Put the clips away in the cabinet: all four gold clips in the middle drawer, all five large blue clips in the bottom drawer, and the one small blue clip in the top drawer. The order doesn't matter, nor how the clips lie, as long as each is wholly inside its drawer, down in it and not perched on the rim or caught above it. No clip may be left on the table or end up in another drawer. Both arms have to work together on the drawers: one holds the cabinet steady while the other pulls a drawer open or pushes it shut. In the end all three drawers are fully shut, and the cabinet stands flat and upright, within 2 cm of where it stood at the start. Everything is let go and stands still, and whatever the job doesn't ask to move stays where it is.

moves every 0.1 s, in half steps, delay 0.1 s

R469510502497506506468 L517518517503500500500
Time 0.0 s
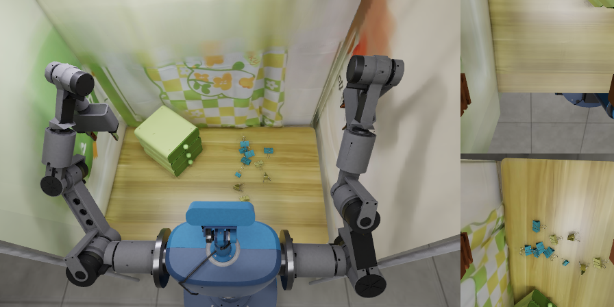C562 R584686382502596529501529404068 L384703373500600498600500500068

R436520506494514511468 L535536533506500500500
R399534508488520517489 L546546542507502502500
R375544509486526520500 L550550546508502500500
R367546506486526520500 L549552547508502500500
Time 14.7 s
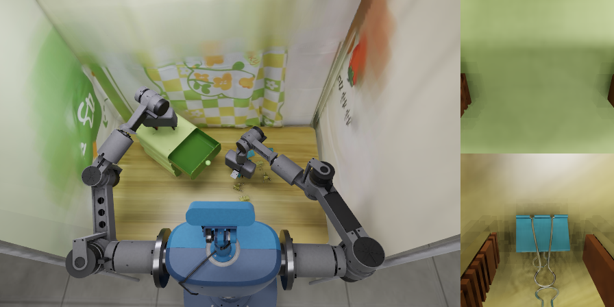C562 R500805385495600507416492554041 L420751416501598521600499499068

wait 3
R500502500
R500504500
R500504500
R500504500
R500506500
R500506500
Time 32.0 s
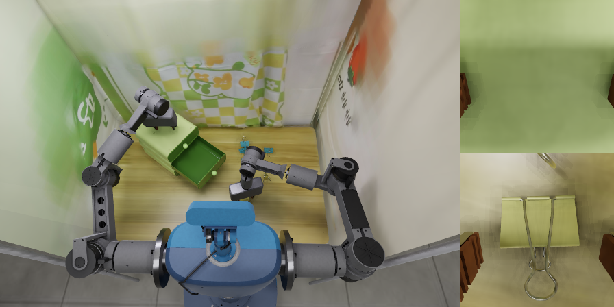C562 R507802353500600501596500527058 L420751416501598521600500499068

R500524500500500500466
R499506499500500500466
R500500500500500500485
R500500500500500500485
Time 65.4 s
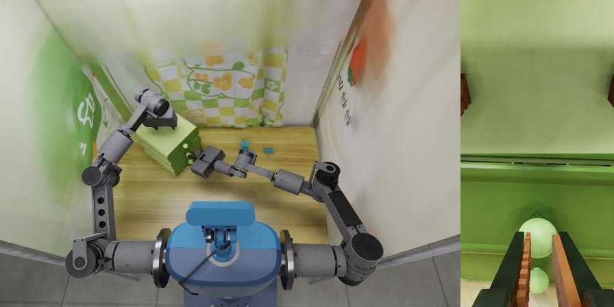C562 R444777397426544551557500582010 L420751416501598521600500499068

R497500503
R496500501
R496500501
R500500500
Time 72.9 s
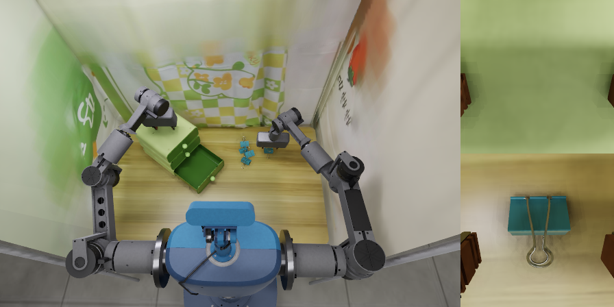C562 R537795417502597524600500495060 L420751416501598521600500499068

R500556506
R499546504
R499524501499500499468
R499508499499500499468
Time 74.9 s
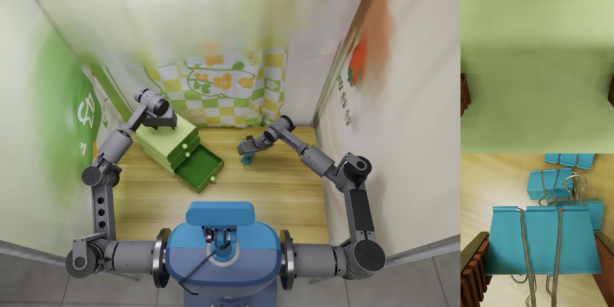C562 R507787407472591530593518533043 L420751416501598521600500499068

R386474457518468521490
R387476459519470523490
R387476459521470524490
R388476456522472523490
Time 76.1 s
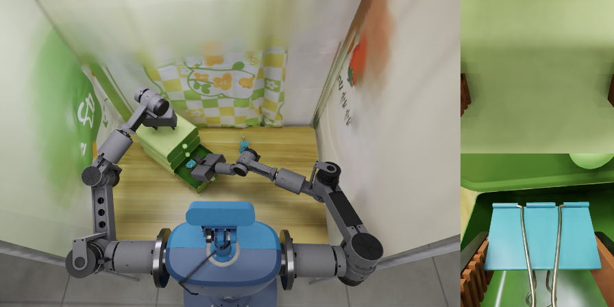C562 R444787388426557535554519582043 L420751416501598521600500499068

R479558501
R489530500500500503514
R494508497499500501514
R500502500500500500506
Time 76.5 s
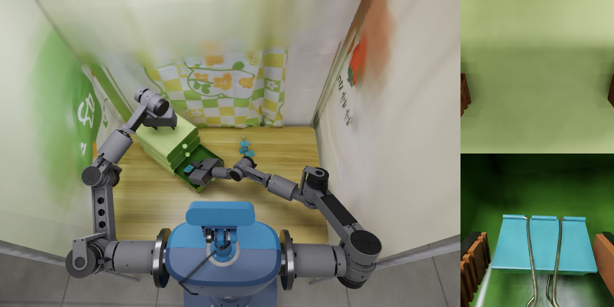C562 R440796388425557535553520582053 L420751416501598521600500499068

hold
hold
hold
hold
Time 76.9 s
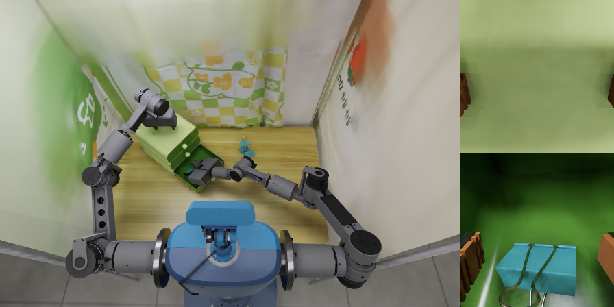C562 R440796388425557535553520582056 L420751416501598521600500499068

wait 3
R510474493
R520448486
R551430489494506494500
R572420488485514490500
R593444507475528483511
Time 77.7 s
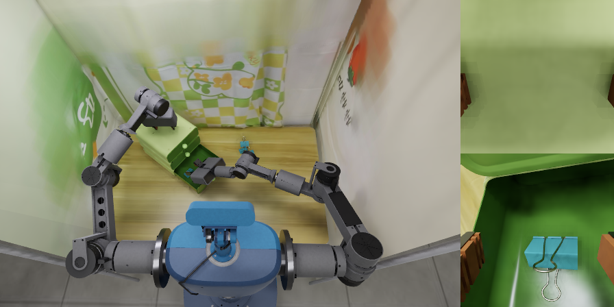C562 R446785384427560534557524579056 L420751416501598521600500499068

R606472520465540478511
R606496529464546477500
R599510530465548478500
R594516531468552478500
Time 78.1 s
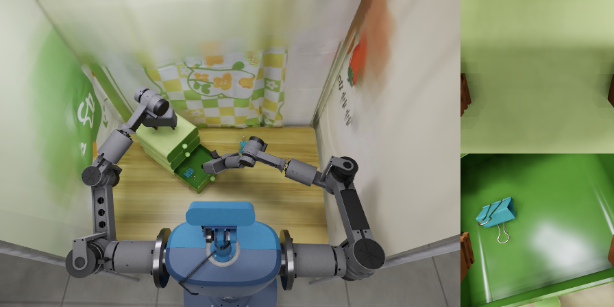C562 R468781388449578535581530550067 L420751416501598521600500499068

R596518533472554477500
R596518530478556477500
R594516528481556477500
R594516528488556476500
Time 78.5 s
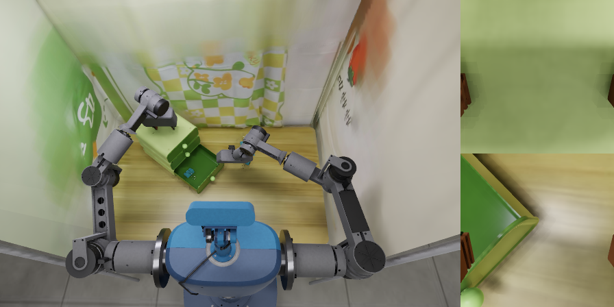C562 R489785395478592533597522506067 L420751416501598521600500499068

R593516527490558476500
R570512521493544482500
R548508515497532486500
R523506506499516493500
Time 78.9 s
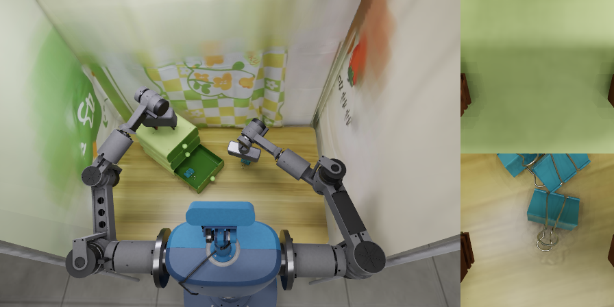C562 R507788401504595530595506468067 L420751416501598521600500499068

hold
hold
L501502499
hold
R500524503503498500500
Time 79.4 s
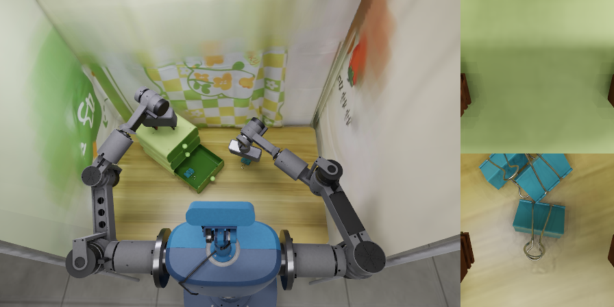C562 R509788401507595530593504464067 L420751416500598521600500499068

R499550504
R501562504
R501564504
R500554506
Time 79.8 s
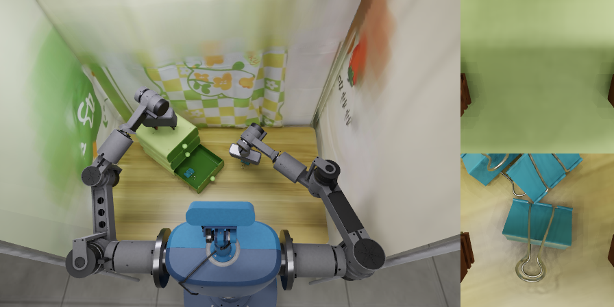C562 R509798402507595531593505465067 L420751416500598521600500499068

R500546506
R500524503500500500466
R500506500500500500466
R500500500500500500487
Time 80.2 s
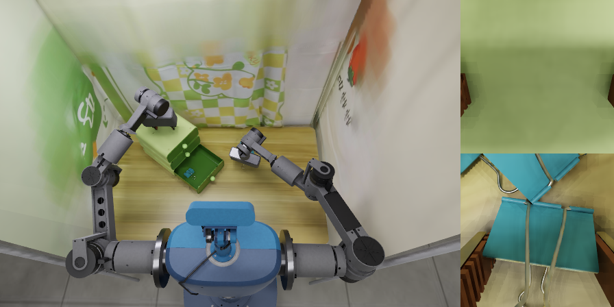C562 R509806403507595531593505465045 L420751416500598521600500499068

R500500500500500500489
R500500500500500500489
R500500500500500500489
L500500500
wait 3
R500468500500496500490
R500436500501494501490
R482408501506478506490
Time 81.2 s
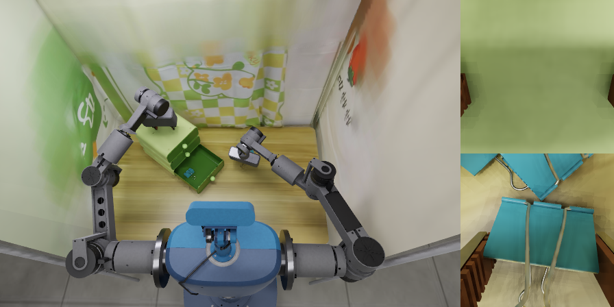C562 R508801402506595531594505467045 L420751416500598521600500499068

R460392499507464510490
R434418500513450513490
R411450500520438514490
R402476497527436513490
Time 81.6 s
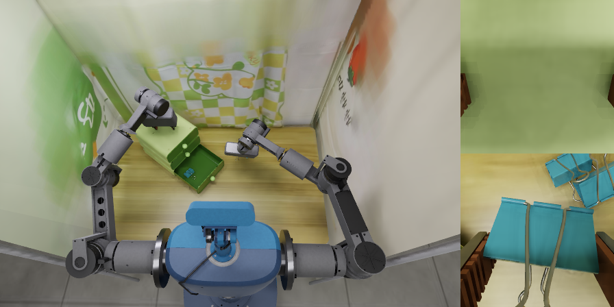C562 R497783402488592538599513499045 L420751416500598521600500499068

R400492497529438513490
R401500496532440510490
R400500497537444509490
R402512497541448508490
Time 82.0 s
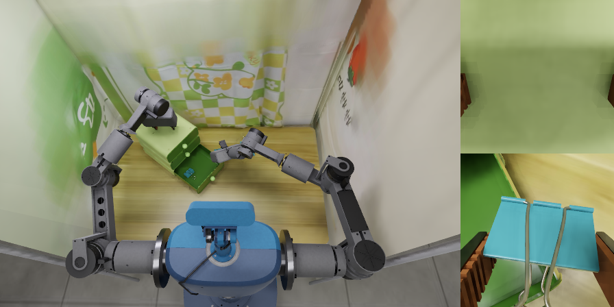C562 R475781402461580546587516547044 L420751416500598521600500499068

R405524500541454508490
R421546502530466505490
R436564506521478502490
R459564506513488502490
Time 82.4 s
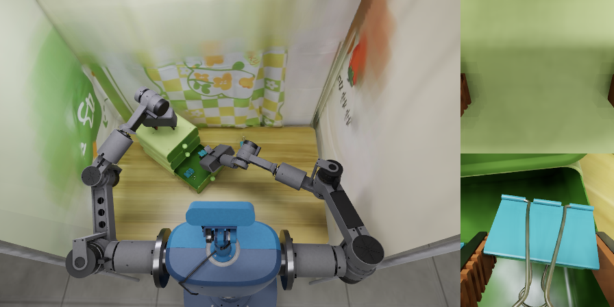C562 R458788403443565551568502573044 L420751416500598521600500499068

R476560504
R490534504500500500514
R494508497499500501514
R499498499500500500505
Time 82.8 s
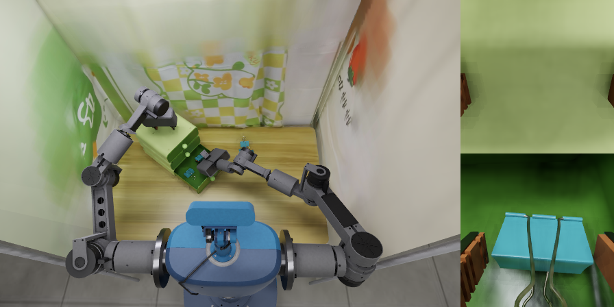C562 R453797404441563551566500576055 L420751416500598521600500499068

hold
hold
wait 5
R511470489
R522438479
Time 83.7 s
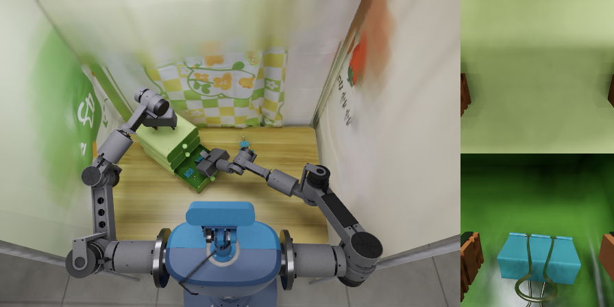C562 R453796403441563551565500576057 L420751416500598521600500499068

R555414488497506497500
R578402491493514496500
R604442524487530493500
R618486550482542490500
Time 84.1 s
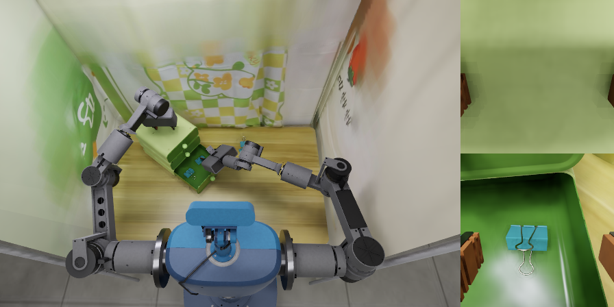C562 R465780400447566552572503570057 L420751416500598521600500499068

R619518563483548488500
R615532567485550490500
R615536567489552491500
R614536565494552491500
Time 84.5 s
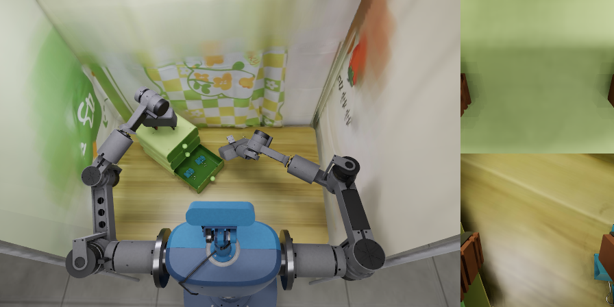C562 R491783414472576558592504539057 L420751416500598521600500499068

R588528551497540491500
R563520536499530496500
R531512517499516499500
R507504504
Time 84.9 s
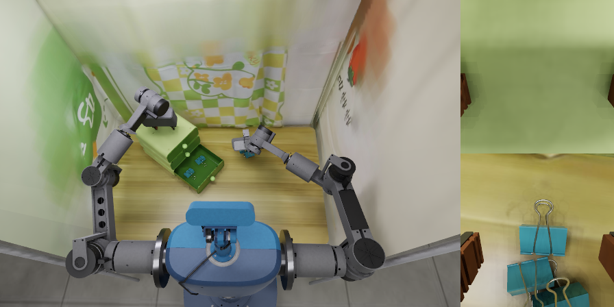C562 R507788424491578562599500513057 L420751416500598521600500499068

hold
hold
hold
R500520508497484494510
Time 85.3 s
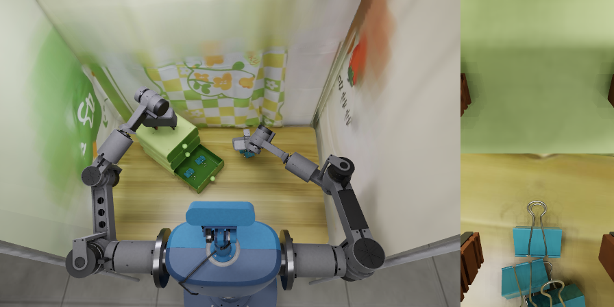C562 R508788424493578562599500511057 L420751416500598521600500499068

R498542518494470491510
R497556523492472494500
R497562523493474496500
R493554515496484499500
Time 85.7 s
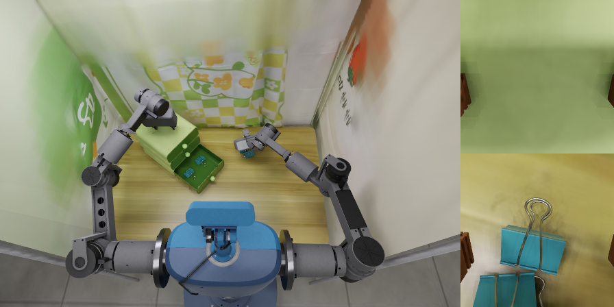C562 R508797428486581556595495530067 L420751416500598521600500499068

R496546513499494499500
R494524506499498499466
R497508500499500501466
R499500501500500500488
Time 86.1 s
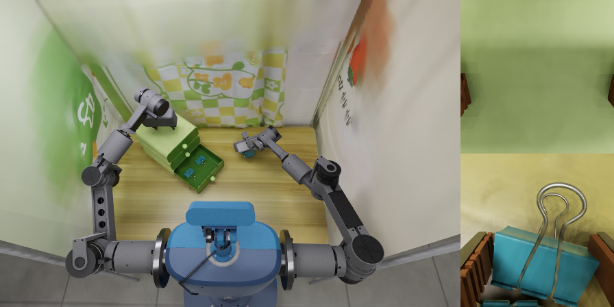C562 R507805430484583554593495536044 L420751416500598521600500499068

R500500500500500500490
R500500500500500500490
R500500500500500500490
hold
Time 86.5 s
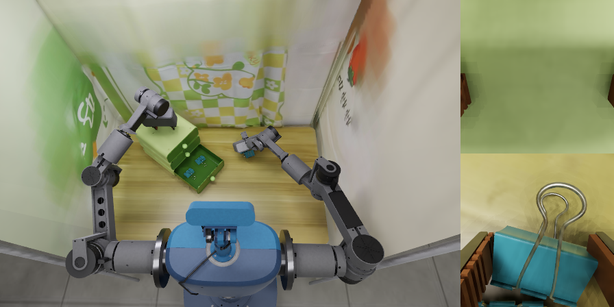C562 R506805430484582554593495536044 L420751416500598521600500499068

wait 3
R508498509
R515498516
R524496522
R528492526
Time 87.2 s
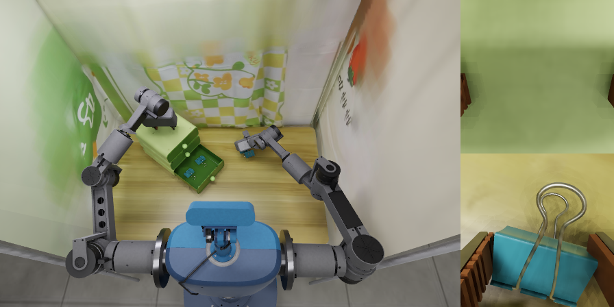C562 R509805432484583554593495536044 L420751416500598521600500499068

R514460514499498501490
R500432500499494501490
R469416471494484503490
R450412448489478505490
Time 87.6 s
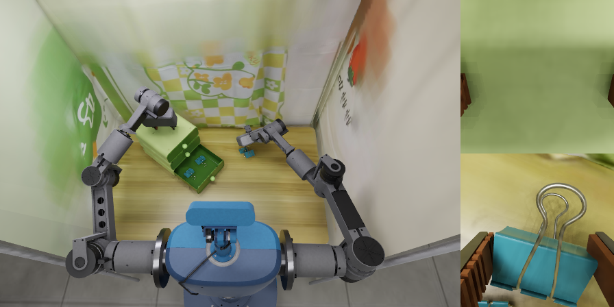C562 R510795433481583552592496540044 L420751416500598521600500499068

R426440427487474507490
R414468414489472508490
R408482408490472510490
R408486408489472511490
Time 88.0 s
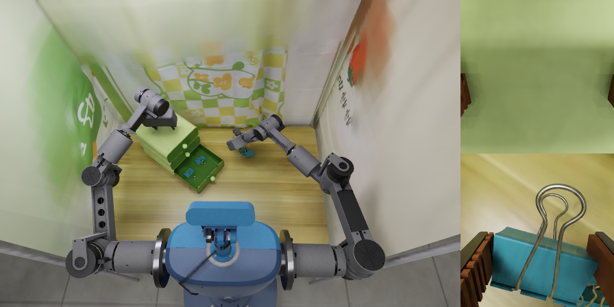C562 R493784417467586539582505557044 L420751416500598521600500499068

R408488408490470513490
R407488407493470513490
R408488408493472513490
R405488405493472515490
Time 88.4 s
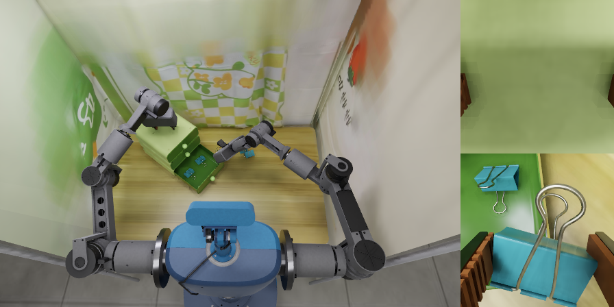C562 R475781398453584525567516572044 L420751416500598521600500499068

R408496408496472515490
R412504412496474515490
R433532431496480513490
R451558450497486508490
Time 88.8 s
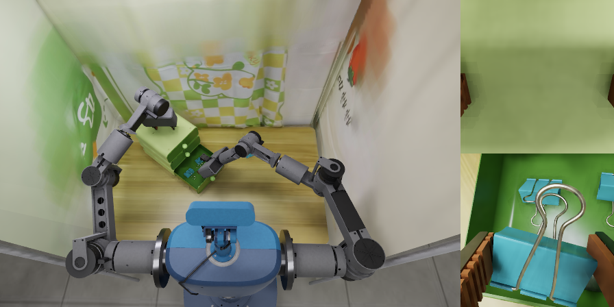C562 R456782379440579512549525583044 L420751416500598521600500499068

R472566471499492504490
R492564489
R499536496500500500514
R499510499500500500514
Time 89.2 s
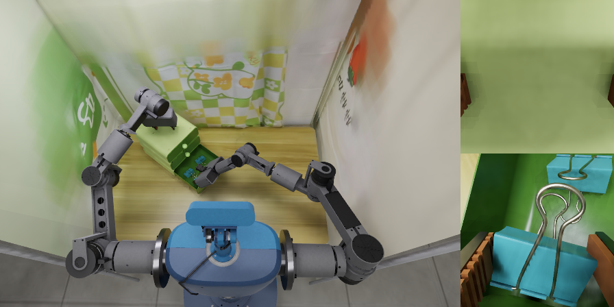C562 R451794374437577508545527585048 L420751416500598521600500499068

R500500500500500500505
hold
hold
hold
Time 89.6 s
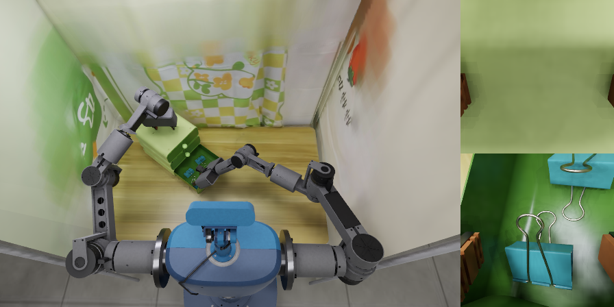C562 R451795374437577508544527585057 L420751416500598521600500499068

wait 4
R511470500
R523440500
R556428521497510494500
R582424532496516487500
R600458557495524480500
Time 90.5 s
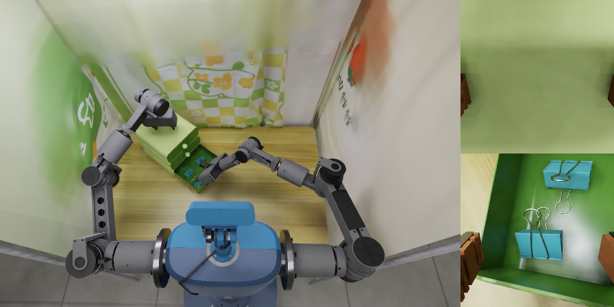C562 R459783375440579509549527583057 L420751416500598521600500499068

R605494571493530476500
R606514575495534474500
R603520575496536476500
R602522574498536477500
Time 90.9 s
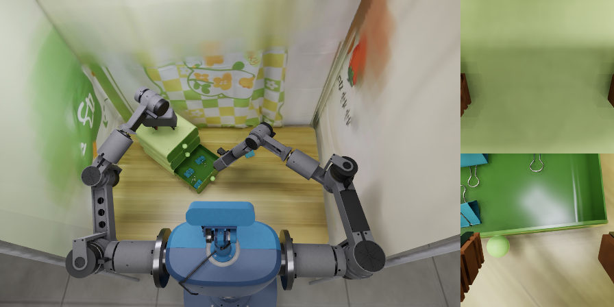C562 R480782390457589517570521568057 L420751416500598521600500499068

R602522574500536477500
R602524574502536479500
R601524572502536479500
R578518555503528483500
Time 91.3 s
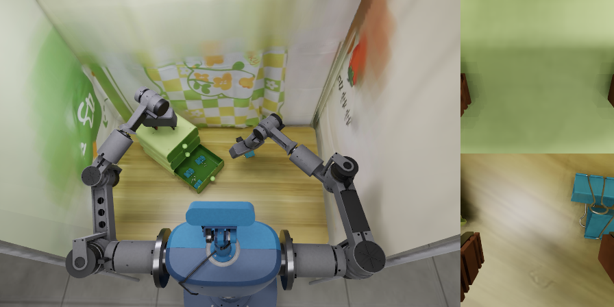C562 R500786404476594525587509549057 L420751416500598521600500499068

R556514538503520489500
R527506519501510496500
R507502504
hold
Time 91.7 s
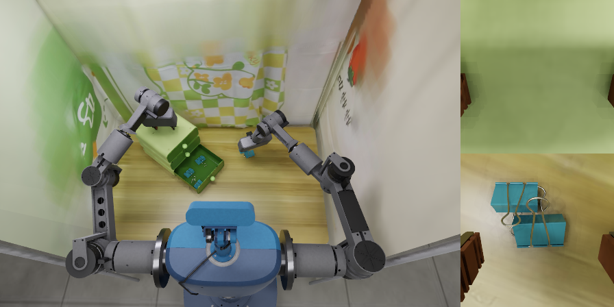C562 R513789413489595530594501535057 L420751416500598521600500499068

L501502499
hold
hold
R499524504500508497511
R498548507501518496511
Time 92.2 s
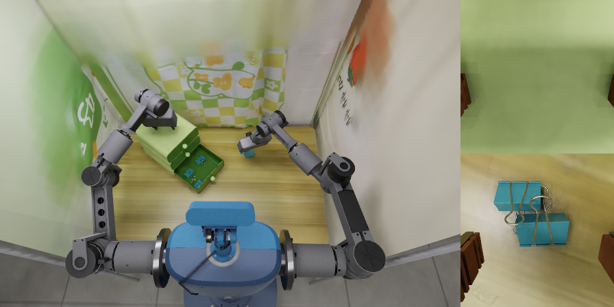C562 R513790413489595530594500533061 L420751416500598522600500499068

R496560504500516497500
R497562506500514497500
R496554504500508497500
R496546504
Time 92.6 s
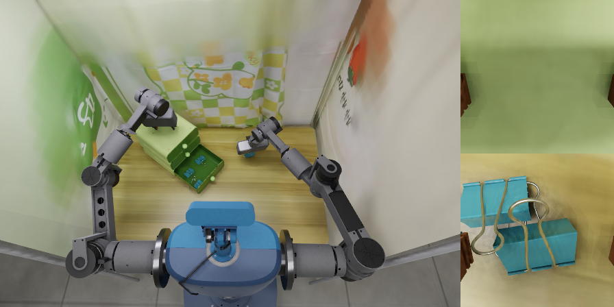C562 R513801415495595531598498522067 L420751416500598522600500499068

R497524503500502500465
R496506499500502500465
R500500500500500500487
R500500500500500500491 L501500501
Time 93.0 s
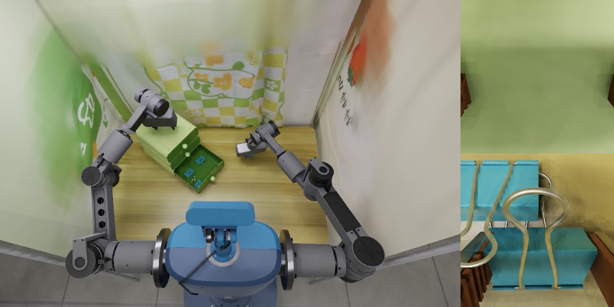C562 R512806415496595531598498521043 L420751416500598522600500499068

R500500500500500500491
R500500500500500500490
hold
hold
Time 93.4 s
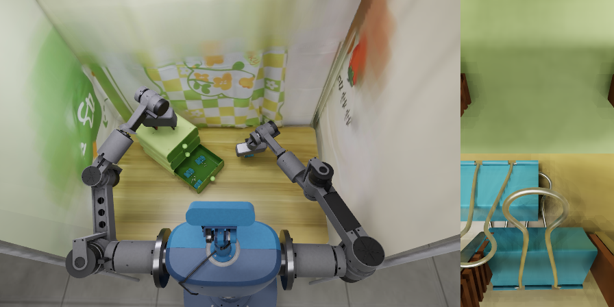C562 R512806415495595531598498521043 L420751416501598521600500499068

hold
hold
R513500493 L501502499
R524498485
R544494482
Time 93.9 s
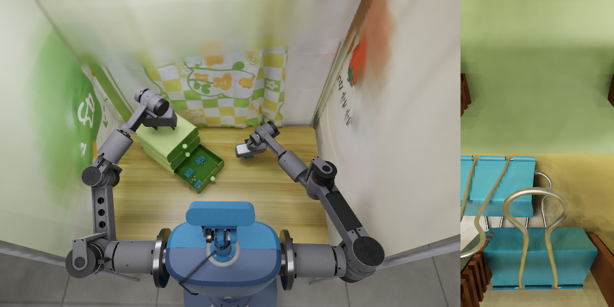C562 R513806414495595531598498521043 L420751416501598521600500499068

R547492477
R531472489500498500490
R511452500
R501448501
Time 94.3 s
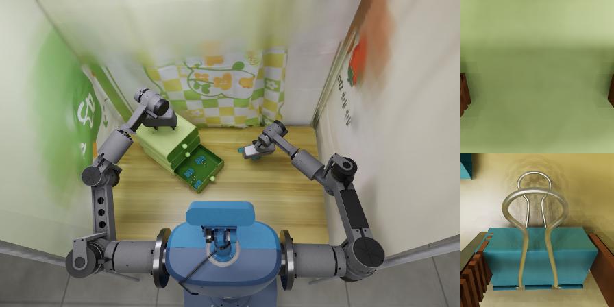C562 R520802411495595531598498521043 L420751416500598521600500499068

R500454500501498501490
R500474500
R501492501
hold
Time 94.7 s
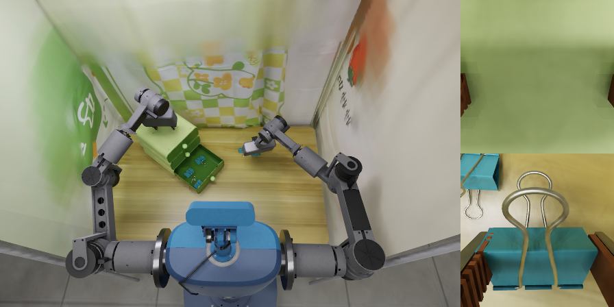C562 R520794411494595531597499523043 L420751416500598521600500499068

hold
R479484493503490503490
R459466484503480506490
R428464472506474509490
R402468462508470509490
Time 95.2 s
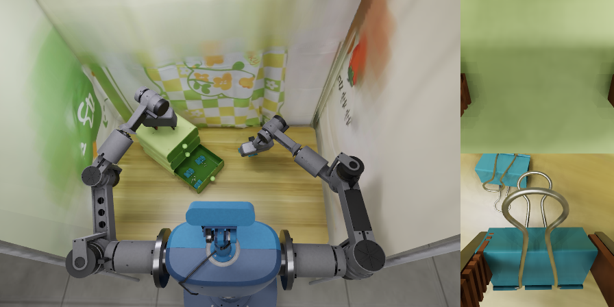C562 R514790408489594532595501532043 L420751416500598521600500499068

R390474456511468509490 L500500500
R389476457511470509490
R389476457511470509490
R389476457511470509490
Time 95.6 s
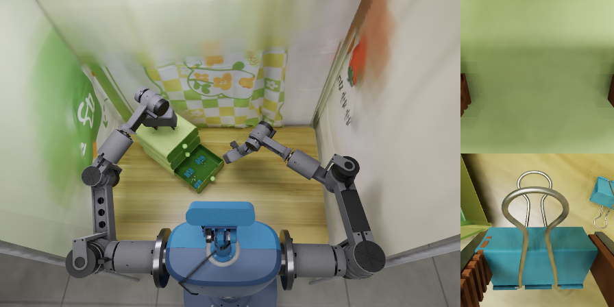C562 R491784400475590535585503552043 L420751416500598521600500499068

R388478456513472507490
R388480456514472509490
R402506459514474509490
R417530466511480506490
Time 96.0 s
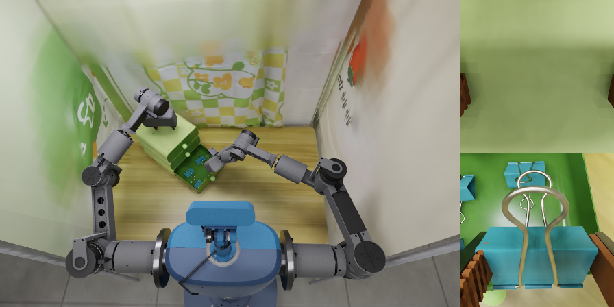C562 R468780391462585537572502569043 L420751416500598521600500499068

R445558475508486503490
R468576484504492501490
R486570494
R494558497
